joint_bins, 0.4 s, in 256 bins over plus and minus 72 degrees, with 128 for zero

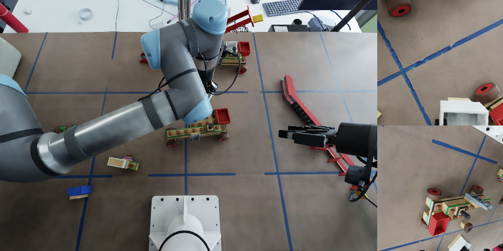R joints 24 -111 127 -19 94 -112, 308 -300 258, 35 63 -69, -32 77 55, 72. L joints -34 -157 -68 -86 -114 -36, 508 -62 150, -1 0 -100, -51 -86 0, 5. Camera 184 -5 699, 32 -2 -95, -3 -100 1

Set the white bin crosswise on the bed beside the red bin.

128 128 128 128 128 128 208 135 132 123 126 133 91 1
